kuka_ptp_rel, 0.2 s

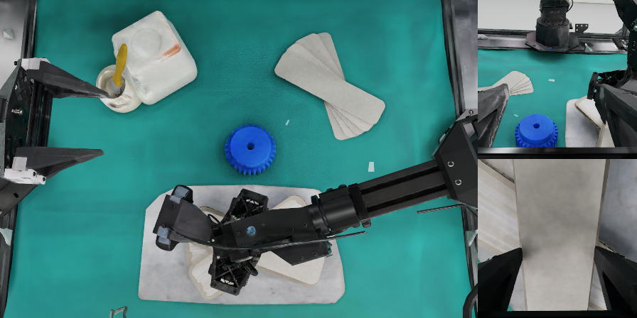R joints 16 33 -16 0 72 35, -147 0 85, 0 -1 -100, 95 -31 0, 55. L joints -2 -54 68 -6 -11 3, -4 183 304, -1 -100 -6, -100 0 5, 70. Camera -153 3 811, 20 0 -98, 1 -100 0

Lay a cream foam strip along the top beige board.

R: PTP_REL {A1 0.04, A2 0.36, A3 0.36, A4 0.00, A5 -0.81, A6 0.07}
R: GRIP(43.5)
